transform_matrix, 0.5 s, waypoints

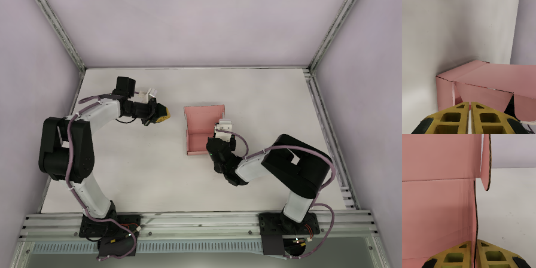R 340 -87 96, 97 -5 -24, -5 -100 2, 1. L 381 119 123, 17 -82 -55, 3 -55 84, 0. Camera -112 -3 852, 49 -1 -87, -1 -100 0
right matrix: 0.237 -0.049 0.970 0.340 0.010 -0.999 -0.053 -0.087 0.971 0.022 -0.236 0.096; gripper: 0.001
left matrix: 0.985 0.034 0.169 0.381 0.159 -0.549 -0.821 0.119 0.065 0.835 -0.546 0.123; gripper: 0.000

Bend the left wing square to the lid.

right matrix: 0.222 -0.068 0.973 0.339 0.005 -0.997 -0.071 -0.089 0.975 0.021 -0.221 0.095; gripper: 0.000
left matrix: 0.985 0.032 0.170 0.381 0.159 -0.550 -0.820 0.119 0.067 0.835 -0.546 0.124
